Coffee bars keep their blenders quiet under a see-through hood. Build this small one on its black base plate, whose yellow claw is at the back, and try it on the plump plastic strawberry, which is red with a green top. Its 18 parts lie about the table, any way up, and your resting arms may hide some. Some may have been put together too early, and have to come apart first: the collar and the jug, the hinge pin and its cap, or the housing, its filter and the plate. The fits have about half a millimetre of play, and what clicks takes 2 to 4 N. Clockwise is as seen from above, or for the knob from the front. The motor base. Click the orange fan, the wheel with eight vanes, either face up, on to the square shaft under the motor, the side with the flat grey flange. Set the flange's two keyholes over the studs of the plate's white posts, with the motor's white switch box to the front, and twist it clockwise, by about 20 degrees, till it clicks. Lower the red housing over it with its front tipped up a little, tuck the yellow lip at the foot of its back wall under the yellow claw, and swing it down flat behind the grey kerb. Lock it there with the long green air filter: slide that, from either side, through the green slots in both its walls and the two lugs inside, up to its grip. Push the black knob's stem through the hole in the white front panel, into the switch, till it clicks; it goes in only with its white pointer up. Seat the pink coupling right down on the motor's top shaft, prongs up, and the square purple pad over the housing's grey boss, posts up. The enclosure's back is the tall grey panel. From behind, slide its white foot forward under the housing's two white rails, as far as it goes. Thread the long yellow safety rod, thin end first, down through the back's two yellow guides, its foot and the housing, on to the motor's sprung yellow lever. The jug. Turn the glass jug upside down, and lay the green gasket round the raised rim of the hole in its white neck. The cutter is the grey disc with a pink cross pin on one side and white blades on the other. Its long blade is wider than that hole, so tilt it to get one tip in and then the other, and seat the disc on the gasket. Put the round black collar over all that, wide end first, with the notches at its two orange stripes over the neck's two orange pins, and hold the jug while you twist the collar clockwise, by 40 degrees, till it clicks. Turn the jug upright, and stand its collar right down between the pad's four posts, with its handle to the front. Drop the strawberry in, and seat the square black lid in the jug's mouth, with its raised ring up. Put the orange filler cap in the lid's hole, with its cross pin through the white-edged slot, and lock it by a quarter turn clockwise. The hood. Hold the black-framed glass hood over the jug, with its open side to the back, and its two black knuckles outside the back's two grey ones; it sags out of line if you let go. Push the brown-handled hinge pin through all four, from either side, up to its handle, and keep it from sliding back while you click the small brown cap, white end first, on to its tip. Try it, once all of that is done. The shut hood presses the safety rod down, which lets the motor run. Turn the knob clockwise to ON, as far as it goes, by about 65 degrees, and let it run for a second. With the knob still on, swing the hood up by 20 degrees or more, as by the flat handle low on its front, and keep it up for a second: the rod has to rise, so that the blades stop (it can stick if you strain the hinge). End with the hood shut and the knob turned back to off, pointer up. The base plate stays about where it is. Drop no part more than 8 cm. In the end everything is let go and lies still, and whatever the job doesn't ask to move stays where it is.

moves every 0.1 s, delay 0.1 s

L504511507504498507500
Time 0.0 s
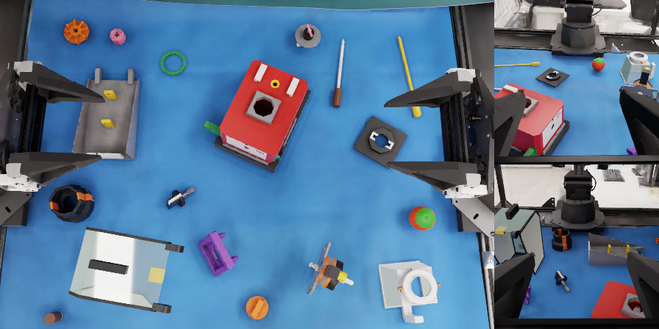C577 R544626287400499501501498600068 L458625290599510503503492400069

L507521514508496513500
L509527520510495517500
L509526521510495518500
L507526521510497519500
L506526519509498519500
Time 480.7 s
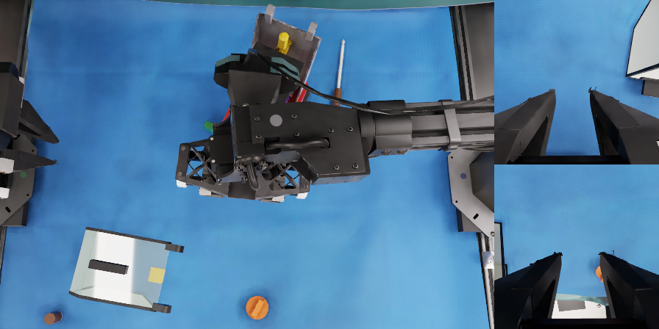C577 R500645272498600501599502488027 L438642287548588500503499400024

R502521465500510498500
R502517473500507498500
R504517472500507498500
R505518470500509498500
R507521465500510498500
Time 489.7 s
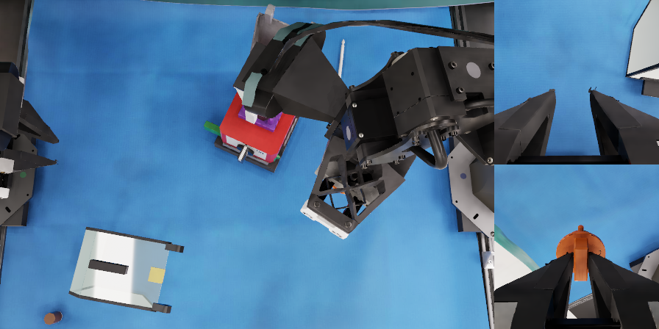C577 R531615272500600498554502584009 L438642287548588500503499400024

R504484520500480504491
R497491519500480503491
R493495518500480503491
R488500518500481503491
R484506518501481503491
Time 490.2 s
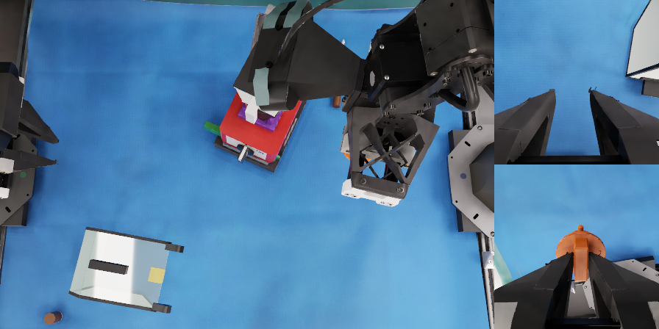C577 R533611280498600497522503597009 L438642287548588500503499400024

R481509518501480503491
R481509518501480503491
R481509519500480502491
R481510520501480502491
R482510520501481502491
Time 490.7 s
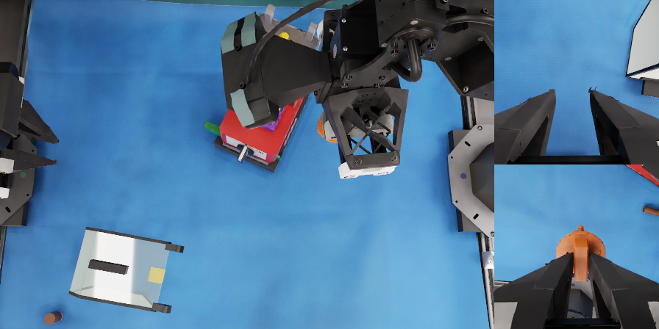C577 R528615287498600497488502599009 L438642287548588500503499400024

R482510520500480503491
R483509521500480503491
R483510522500480503491
R484510521501480502491
R484510522501480503491
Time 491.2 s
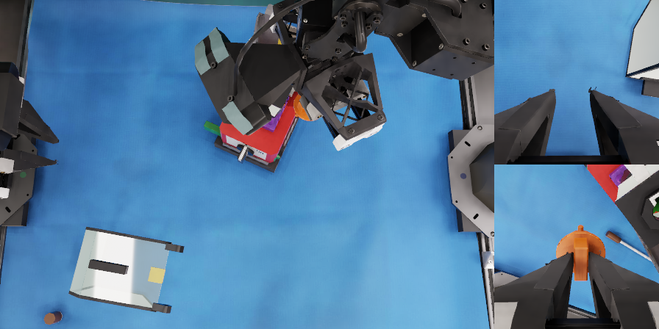C577 R522620296498600497455502589009 L438642287548588500503499400024

R485510522500480502491
R485510523500481503491
R486511524500481502491
R486510523501481503491
R490506516500488502491
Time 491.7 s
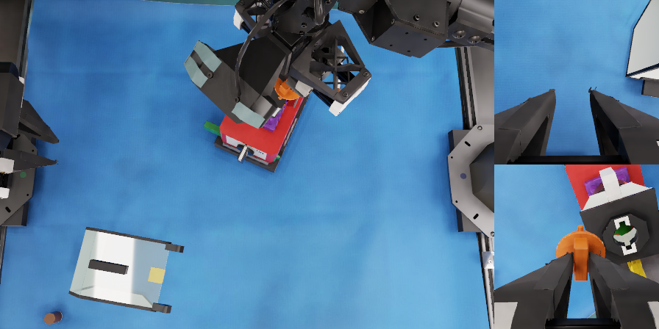C577 R517625305498600497428501569009 L438642287548588500503499400024

R491504514500490503491
R492504514500489502491
R492505515500489502491
R493503513500492502491
R494502511500494502491
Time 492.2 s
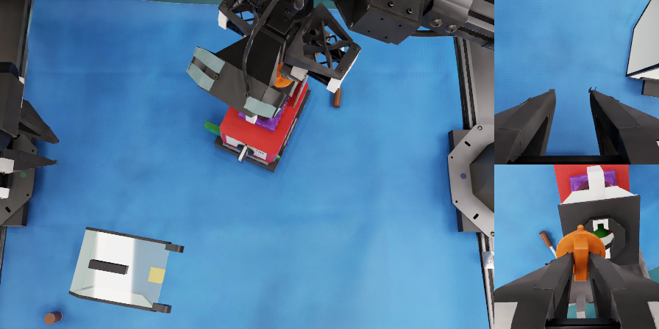C577 R514628310498600497416500554009 L438642287548588500503499400024

R495501509500494502491
R495502510500493502491
R494502510500494503491
R494502511500494503491
R495501508500496502491
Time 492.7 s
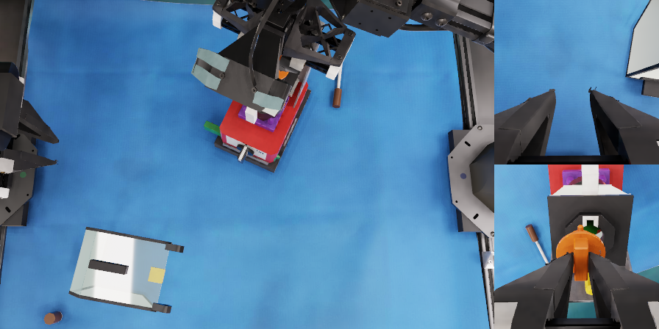C577 R513630313498600497410500544009 L438642287548588500503499400024

R497500506
R497498504
R498497503
R498498503
R498498503
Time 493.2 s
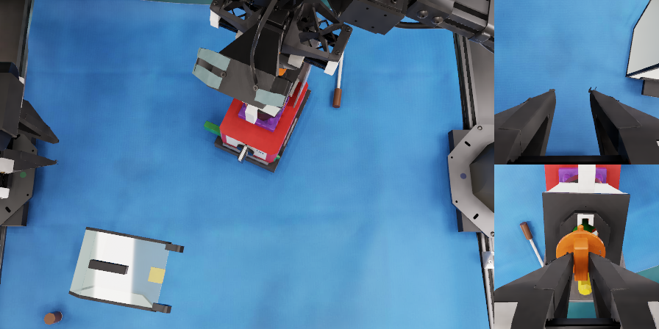C577 R512630314498600497409499542009 L438642287548588500503499400024

R498498503
R499499502
hold
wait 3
R499503501
R499506501
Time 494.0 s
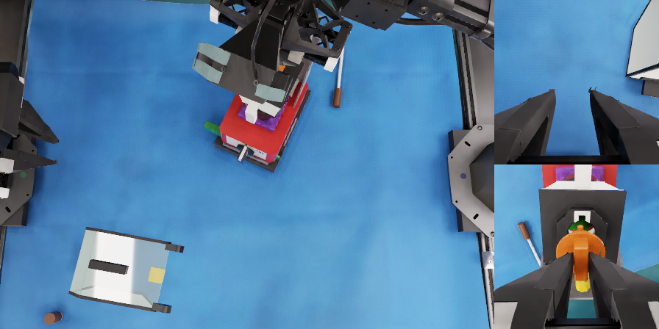C577 R512630315497600497409498542009 L438642287548588500503499400024

R500509502
R501511502
R502508501
R502506500
R503505499
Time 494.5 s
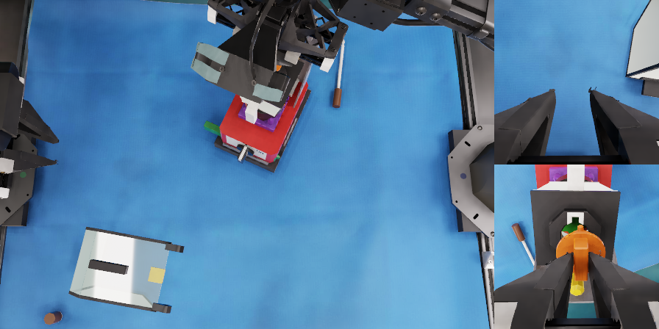C577 R511631316495600497409497542009 L438642287548588500503499400024

R503505499
R503504499
R503504499
R502502499
R502501499
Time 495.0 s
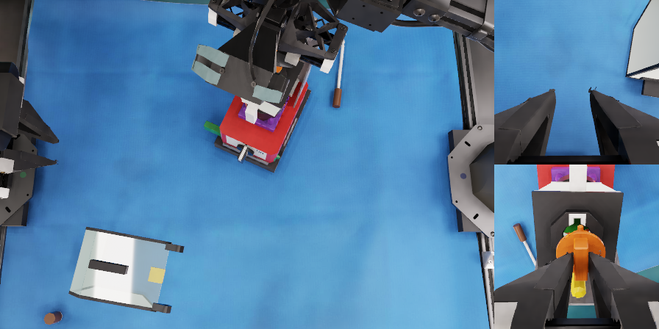C577 R511632316496600497409498542009 L438642287548588500503499400024

hold
hold
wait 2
R500500499499502499491
R500501498498504499491
R499502499498504500491
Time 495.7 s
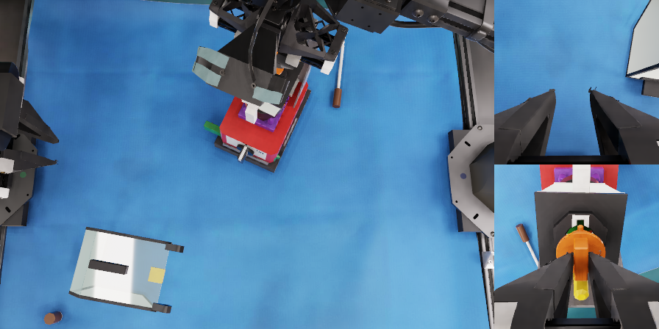C577 R512633315497600496410499543009 L438642287548588500503499400024

R499503501
R499502502
R500503502
R500502502
hold
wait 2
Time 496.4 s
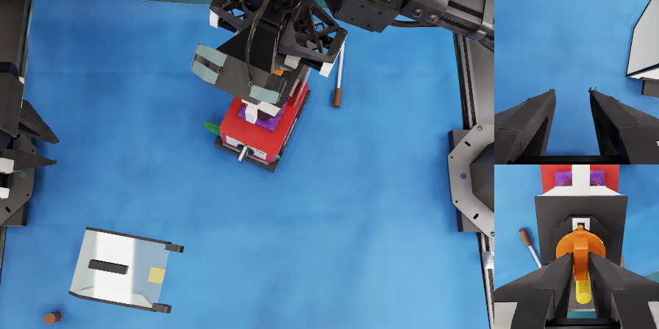C577 R512633315497600495411500545009 L438642287548588500503499400024

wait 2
R499502500
R499504500
R499505500
R500506500
R500505500
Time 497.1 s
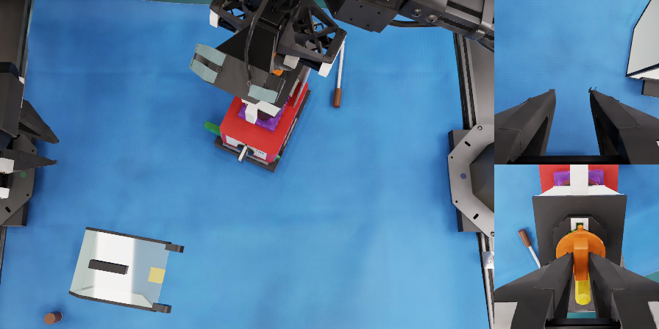C577 R512634315497600495411500545009 L438642287548588500503499400024

R500505500
R500504500
R500504499
R500503499
R500504499
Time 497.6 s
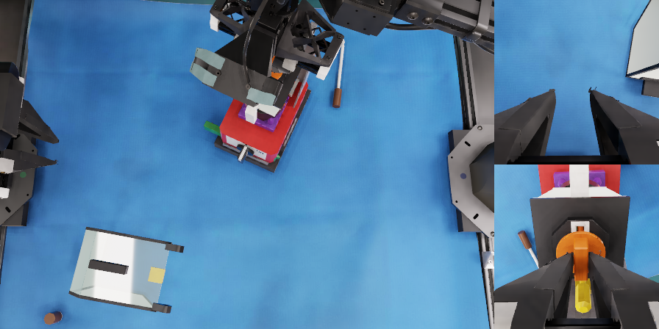C577 R512637316498600495411500546009 L438642287548588500503499400024

R500503499
R500503498
R500503498
R500502498
R500500500
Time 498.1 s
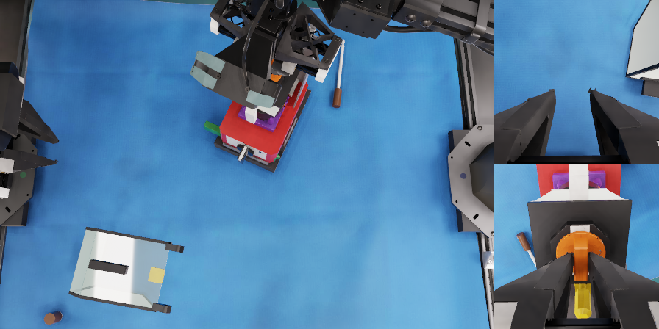C577 R512639316497600495411500546009 L438642287548588500503499400024

hold
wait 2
R500501500500508500491
R500501500500516500491
R501501500500520500491
R501501500500520499491
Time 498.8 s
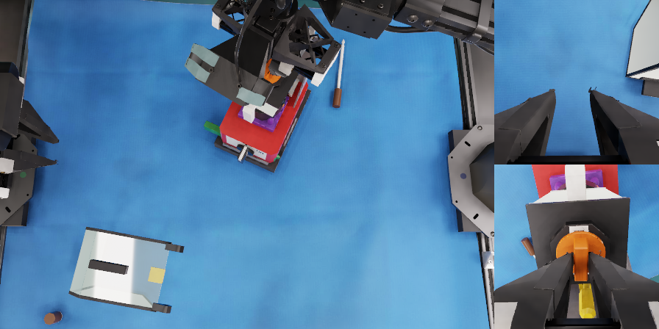C577 R512639316496600495418500557009 L438642287548588500503499400024

R500501500500520499491
R501501500500520500491
R500500500500520500491
R500500500500521500491
R500500500500521500491
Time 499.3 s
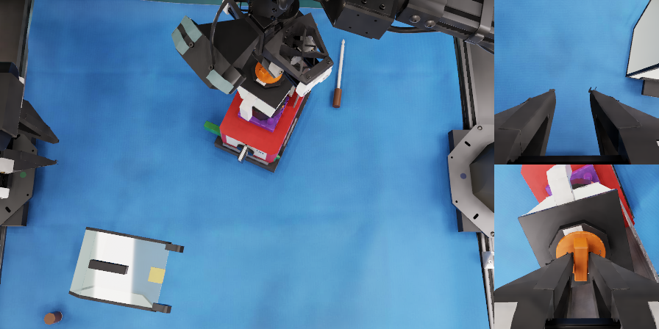C577 R512639315495600496441500580009 L438642287548588500503499400024

R500500500501520500491
R500500500501520500491
R501500499501520500491
R501501499501520500491
R501500500501520500491
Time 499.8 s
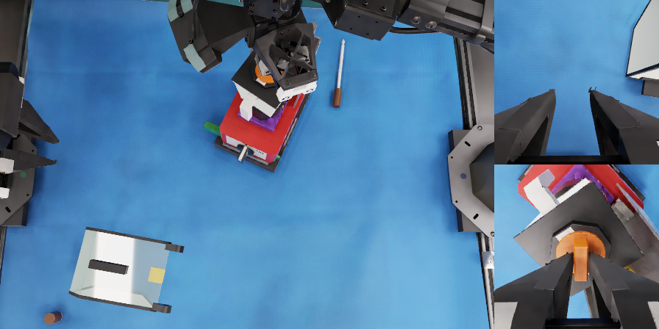C577 R512639315494600498471500596009 L438642287548588500503499400024

R501500500501520499491
R501500499501520499491
R500500500501520500491
R500500500501520500491
R501500500501520500491
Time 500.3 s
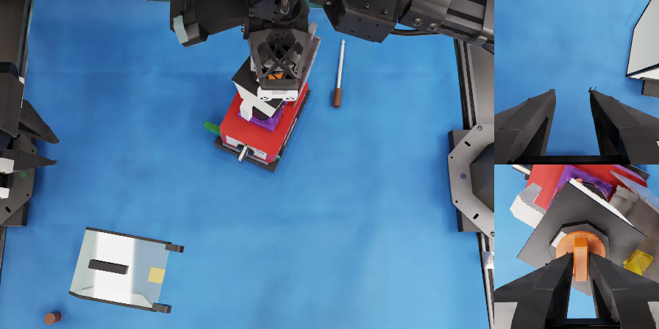C577 R512639314494600500504500600009 L438642287548588500503499400024

R501500500501520500491
R501500499501520499491
R501500500501520499491
R501500500501520499491
R500500500501520500491
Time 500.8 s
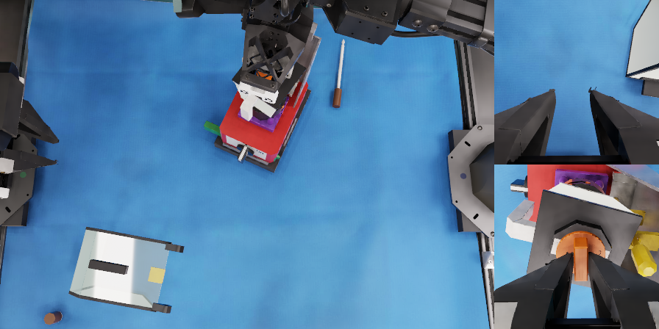C577 R512639314494600502537501593009 L438642287548588500503499400024

R500500500501512500491
R500500501501504499491
hold
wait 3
R499500500501505500491
R499500501501509500491
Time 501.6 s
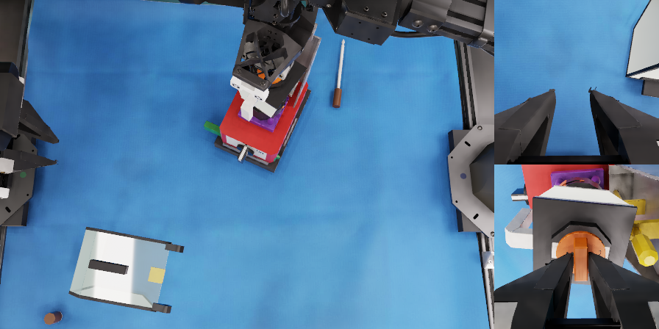C577 R512639314495600502550500587009 L438642287548588500503499400024

R499500501501511500491
R499500501501511500491
R499500500501507500491
R499500501501503500491
R500500500500500500491
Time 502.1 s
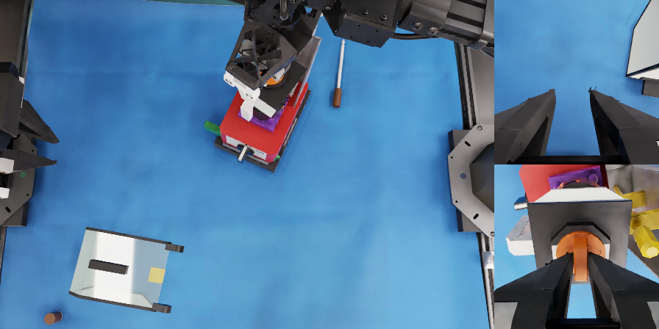C577 R512639313496600503561500579009 L438642287548588500503499400024

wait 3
R500500500500500500514
R500500500500500500512
R500500500500500500509
hold
hold
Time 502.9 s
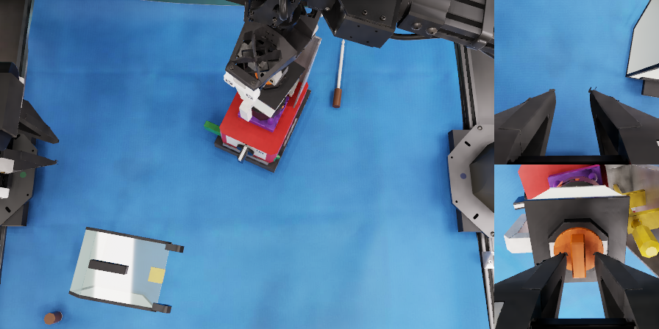C577 R512639313496600503561500579020 L438642287548588500503499400024

hold
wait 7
R500500500500505500520
R500500500500510500520
R500500500499513500511
R500500500499513500500
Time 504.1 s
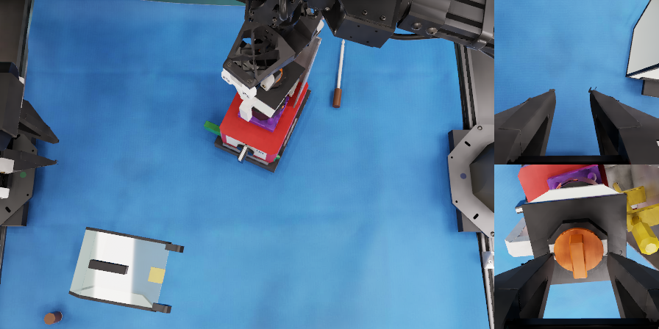C577 R512639313496600503567500574039 L438642287548588500503499400024

R500499500499514500518
R500499500499514500518
R500499501499516499510
R500500501499518499500
R500499501500519500500
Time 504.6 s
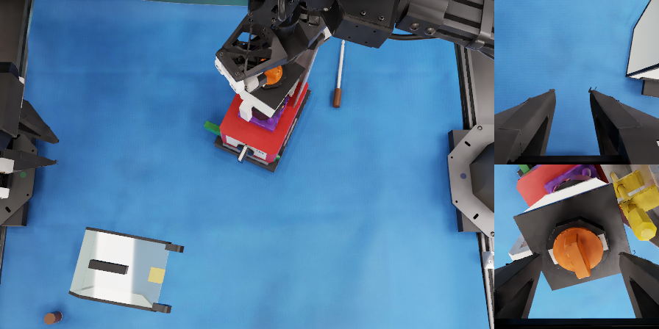C577 R512639313498600503583500556057 L438642287548588500503499400024

R500498501499519501500
R499498501499519501500
R499498501499519500500
R500499502499519500500
R500499502500519500500
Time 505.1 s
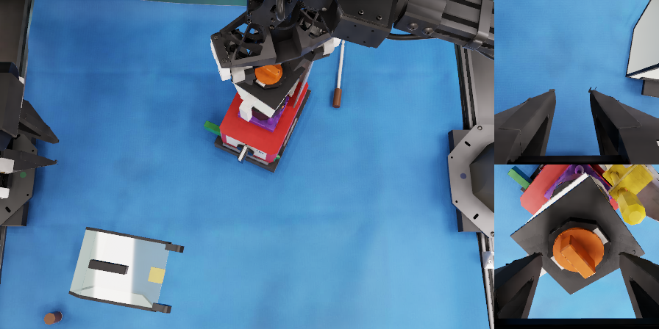C577 R511639312498600502596501528057 L438642287548588500503499400024

R500498502500512500500
R500499502500505500500
R500501502
R500503501
R500505501
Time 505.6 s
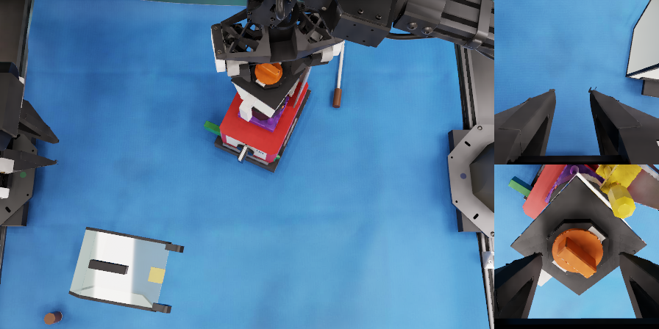C577 R511640312498600502599501515057 L438642287548588500503499400024

R501506501
R502505501
R502503501
R502501501500500500480
R502501501500501500480
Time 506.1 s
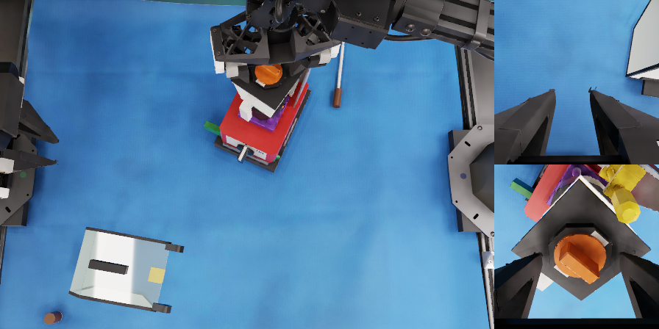C577 R510641312498600503599502515053 L438642287548588500503499400024

R502501501500500499489
R502501502500501499493
R502500501500500500493
R502501501500500499493
R502501501
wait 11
R501501501500498500490
R501501501500495500490
R501500501500493500490
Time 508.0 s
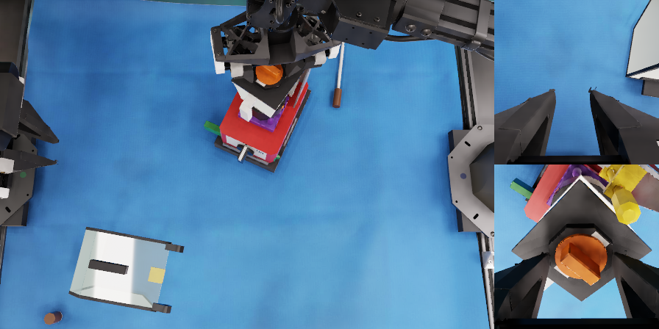C577 R510641312498600503599502516045 L438642287548588500503499400024

R501500502500492500490
R501500502500492500490
R501500501500492500490
R501500501500492499490
R500501501500492499490
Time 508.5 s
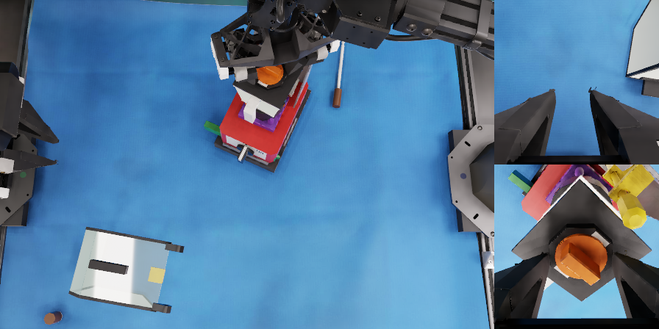C577 R511641312498600502596502527045 L438642287548588500503499400024

R500500502500495500490
hold
R500500501500499500514
R500501501500499499512
R500501501500499499508
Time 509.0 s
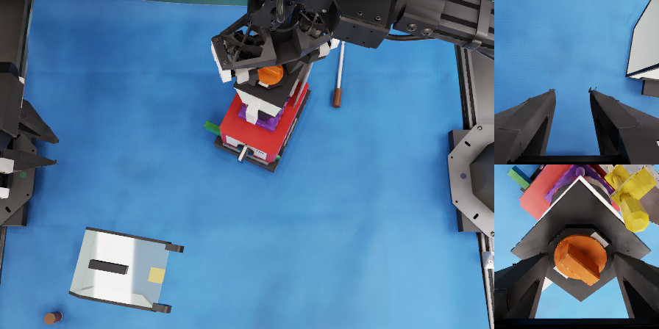C577 R511641313498600502595501532052 L438642287548588500503499400024

hold
R498499498
R498499498
R498499498
R498499498
R498498499
R498498500
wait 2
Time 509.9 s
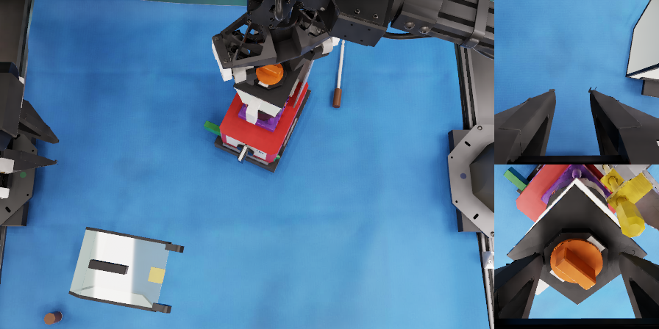C577 R511642313499600502595501532056 L438642287548588500503499400024

hold
hold
R502480500500498501467
R503461501500496500467
R512463505500489500480
R519474509500483500500
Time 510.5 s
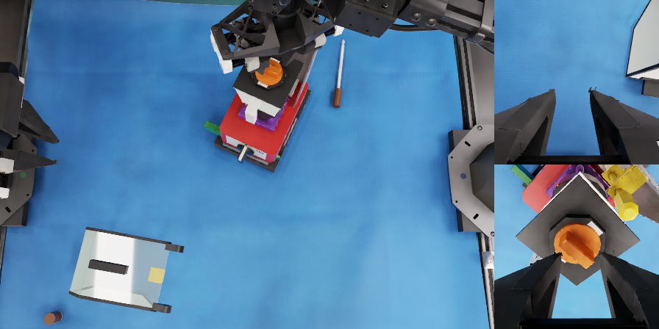C577 R512634313498600502593501537026 L438642287548588500503499400024

R524481512500480501500
R528481514500480502500
R530485512500480501500
R530488511500480501500
R529489509500480501500
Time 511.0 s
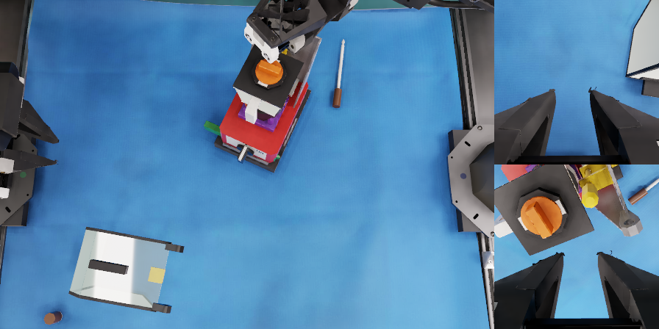C577 R521627317497600501575501566024 L438642287548588500503499400024

R529489508499480501500
R529490508499480501500
R530492507500480500500
R530493505500479500500
R529493504500479501500
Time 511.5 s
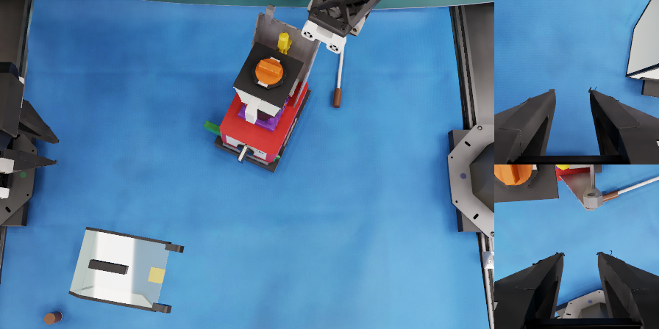C577 R532623321496600500547502588024 L438642287548588500503499400024

R530495504499480500500
R530496504499480500500
R529497503499480500500
R529497502499480501500
R528498501499479501500
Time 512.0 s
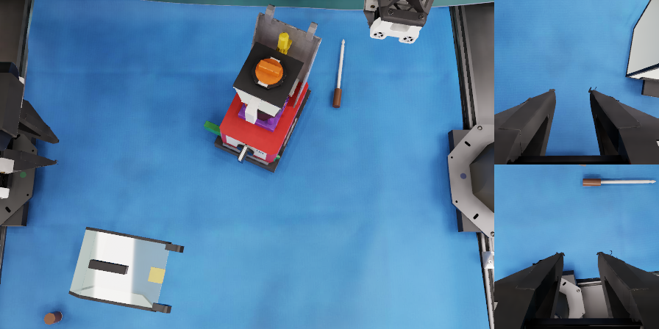C577 R544620323495600498513502599024 L438642287548588500503499400024

R528499500500479500500
R528501499500480500500
R527502498499480500500
R527503498499480500500
R527503498499480500500
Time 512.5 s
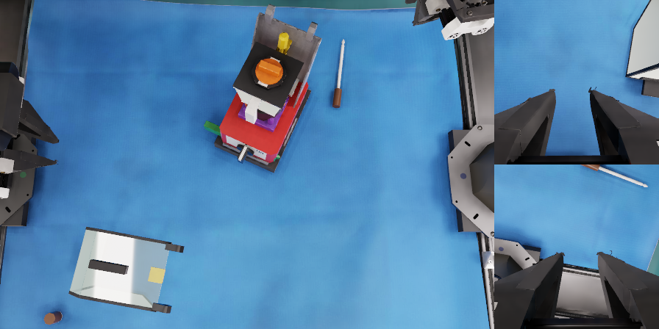C577 R555618323493600498477501597024 L438642287548588500503499400024

R526504497499479500500
R525505496499479500500
R522509496499480500500
R519513497499480500500
R510521502499479500500
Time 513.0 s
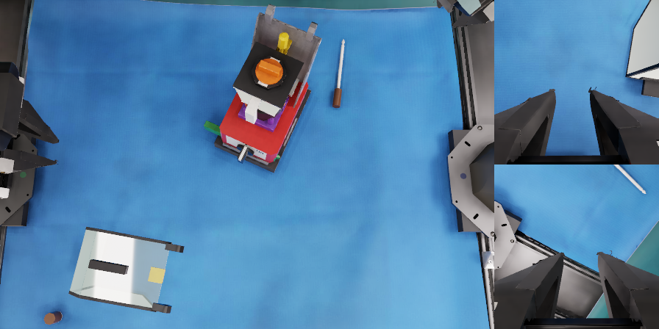C577 R565618323492600497444498583024 L438642287548588500503499400024

R503527506498479500500
R493535509498484500500
R487539512498488499500
R483542513498490499500
R488533509497494498500
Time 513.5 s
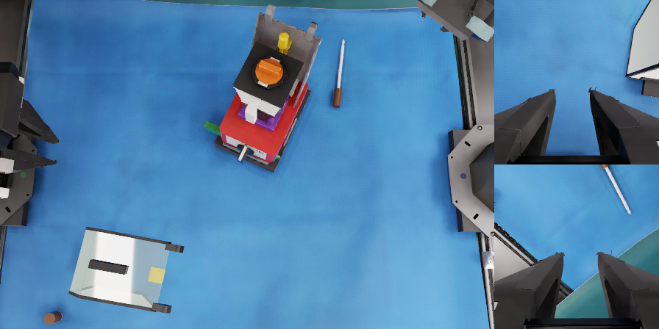C577 R564628327491600497423495563024 L438642287548588500503499400024

R489534508497494498500
R488539509497493499500
R486544510498492499500
R491535507498495499500
R493536506498494499500
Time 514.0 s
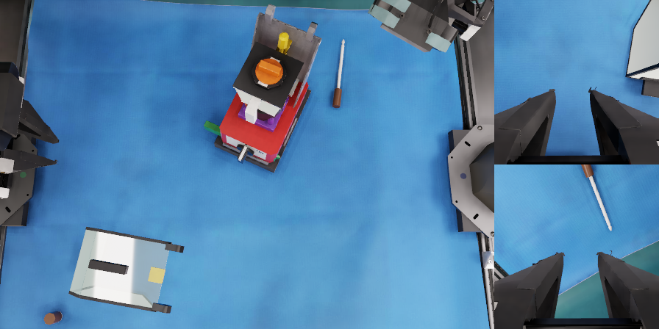C577 R557641332491600497415494552024 L438642287548588500503499400024

R493540506498492498500
R492546507498492498500
R495536504497495498500
R497537503497494499500
R498542503498492499500
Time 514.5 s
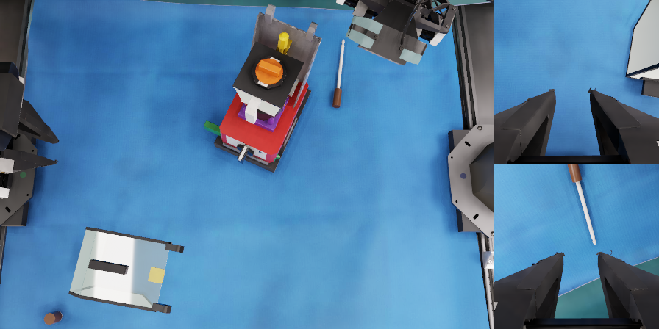C577 R552654336492600497409494540024 L438642287548588500503499400024

R497546504499492499500
R499546503499492498500
R501543501498493498500
R503538499498494498500
R504533499498496498500
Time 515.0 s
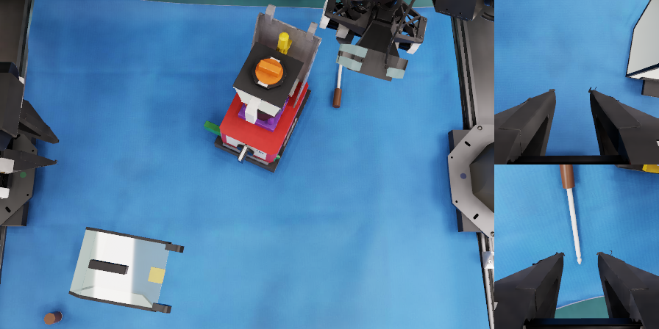C577 R549670339492600497404493526024 L438642287548588500503499400024

R506528498498497498500
R507524497498497498500
R507521497498498498500
R507517497497499498500
R507515496497500498500
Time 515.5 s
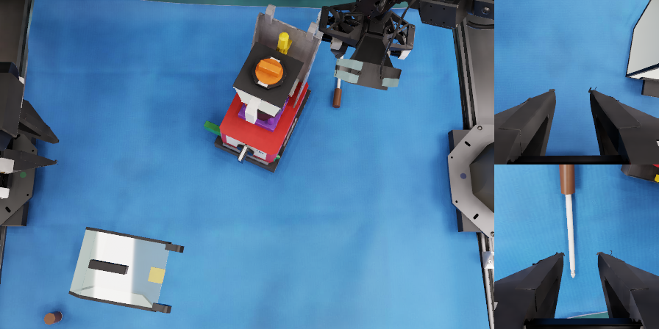C577 R548678340492600497402492518024 L438642287548588500503499400024

R508515496497500498500
R508516496
R508517496498500498500
R508515497
R508512496498500498500
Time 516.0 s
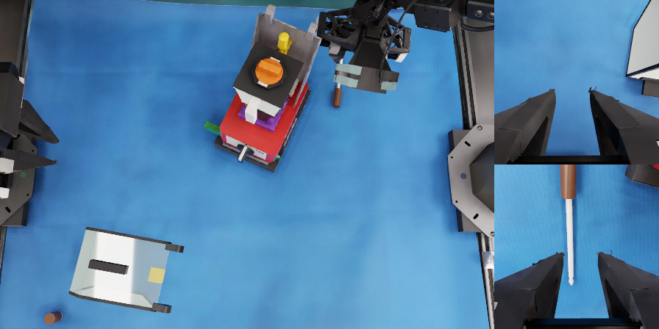C577 R548681340492600497402492516024 L438642287548588500503499400024

R508509496497501498500
R509508496497501498500
R509508496497502498500
R508507496497502498500
R506505497
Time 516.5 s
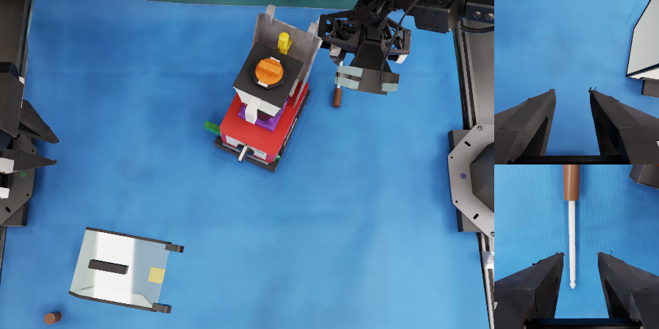C577 R549682340492600497401493516024 L438642287548588500503499400024

R504504497
R502502498
hold
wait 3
R500511500
R499519499
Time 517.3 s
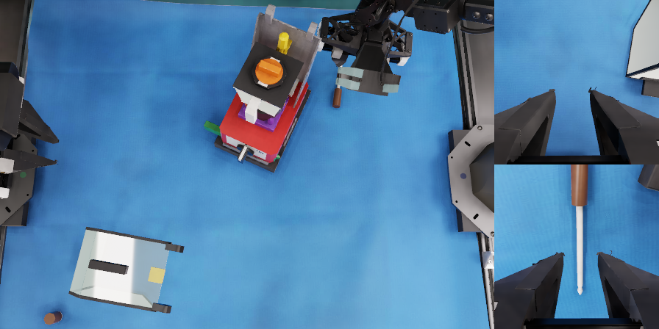C577 R550684339493600495402494517024 L438642287548588500503499400024

R498522499
R499513500
R498511499
R498511499
R499511499
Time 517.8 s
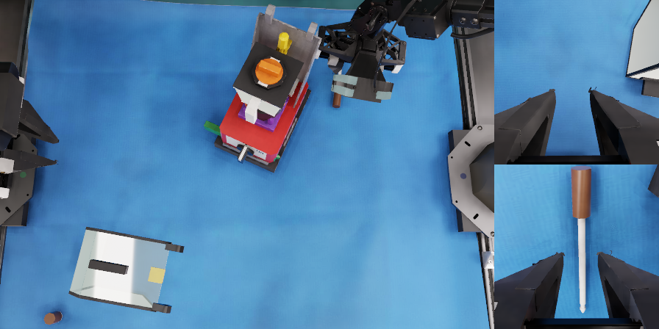C577 R550691339493600495402494518024 L438642287548588500503499400024

R498510498
R499506499
R498506498
R498507498
R498508498
